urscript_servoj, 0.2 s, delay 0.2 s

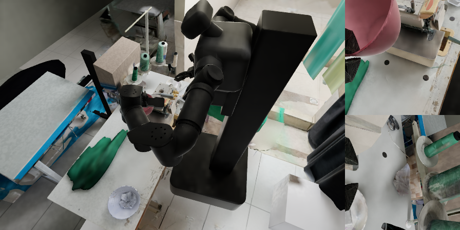R joints 57 -29 -4 -115 -40 -6 1, 248 -316 159, 83 13 -53, -1 -97 -25, 29. L joints 60 95 48 -134 -22 -24 -53, 316 202 345, 16 -31 -94, -21 92 -34, 4. Camera -22 780 1197, 16 -58 -80, -96 -26 0
servoj([0.9948, -0.5035, -0.0680, -2.0036, -0.7066, -0.0994, 0.0149]) # right
rq_move(176) # right
servoj([1.0502, 1.6595, 0.8345, -2.3357, -0.3877, -0.4109, -0.9265]) # left
rq_move(244) # left

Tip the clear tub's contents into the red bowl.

servoj([1.2246, -0.2877, -0.0898, -2.0393, -0.7968, 0.0016, -0.1932]) # right
rq_move(173) # right
rq_move(255) # left
